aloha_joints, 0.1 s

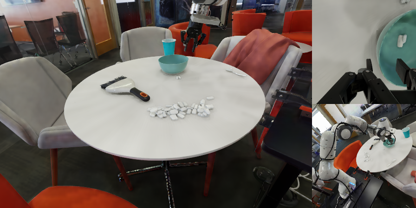R joints -24 49 10 -93 4 147 16, 691 -159 112, 13 15 -98, 62 76 20, 43. Camera 184 625 371, 60 -58 -55, -73 -68 -7
[-0.423, 0.853, 0.170, -1.622, 0.074, 2.566, 0.284, 0.49]

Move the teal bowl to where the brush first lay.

[-0.440, 0.852, 0.184, -1.640, 0.091, 2.583, 0.272, 0.48]
